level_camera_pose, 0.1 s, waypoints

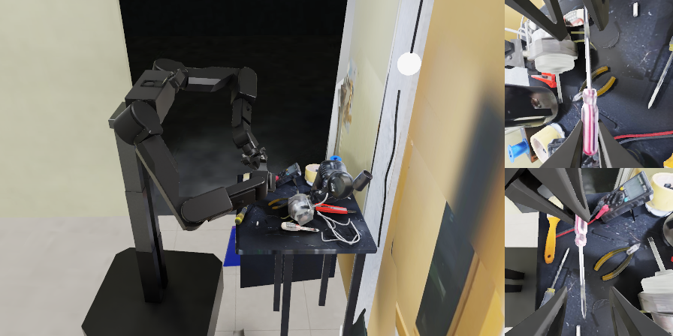R 46 1106 1493, 10 71 69, 99 -2 -11, 43. L 44 1111 1593, 50 77 -39, -82 57 8, 14. Camera 1251, 0 56 83, 100 0 0
R511776623510571569599498489043 L511778648550577461418557508014

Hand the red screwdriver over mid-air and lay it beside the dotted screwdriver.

R510779625507571570599501489044 L511778648550578461418556508000
